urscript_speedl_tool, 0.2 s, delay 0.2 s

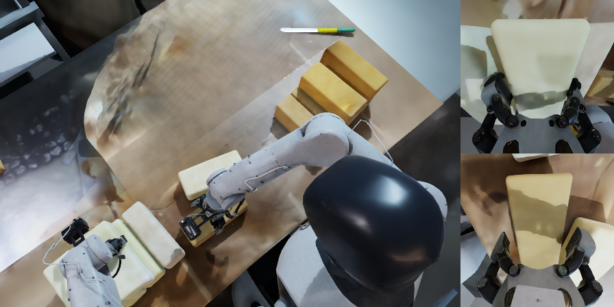R -79 1184 181, -28 94 -21, -60 1 80, 119. L -373 1099 64, -13 98 13, 75 1 66, 111. Camera 1257, 0 94 33, 100 0 0

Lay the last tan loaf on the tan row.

speedl(in_tool([0.002, -0.001, 0.025, 0.01, 0.03, -0.01]), a=5) # right
rq_move(86) # right
speedl(in_tool([0.020, -0.002, -0.130, 0.00, 0.00, 0.00]), a=5) # left
rq_move(0) # left
